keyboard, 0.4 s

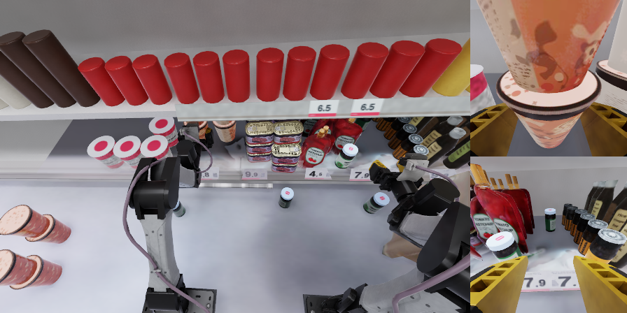R 446 599 355, 8 19 98, 100 1 -9, 63. L -211 634 577, 1 5 100, 100 1 -1, 80. Camera 700, -7 82 57, 100 8 0

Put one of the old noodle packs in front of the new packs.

L> d1 r6 s7 z14
